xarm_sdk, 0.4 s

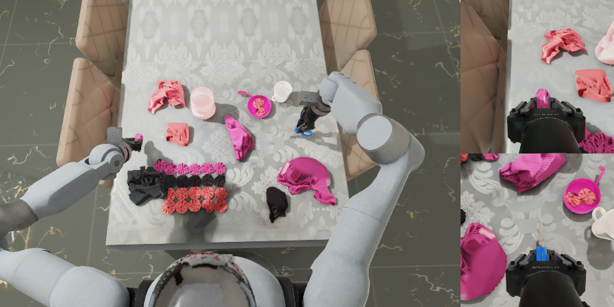R 581 -296 55, 0 22 -97, 100 -6 -2, 23. L 556 324 54, 57 -5 -82, -11 -99 -2, 25. Camera 56 -40 1236, 34 1 -94, -2 -100 -1
right.set_servo_cartesian([580.9, -295.8, 55.2, -179.1, -12.9, 86.3])
right.set_gripper_position(195)
left.set_servo_cartesian([556.1, 323.8, 53.8, -178.9, -35.2, -7.2])
left.set_gripper_position(209)

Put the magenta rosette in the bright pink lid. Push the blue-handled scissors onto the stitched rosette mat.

right.set_servo_cartesian([583.1, -294.1, 65.8, -179.5, -13.1, 86.5])
right.set_gripper_position(144)
left.set_servo_cartesian([558.9, 317.8, 66.8, -179.6, -36.1, -7.1])
left.set_gripper_position(148)
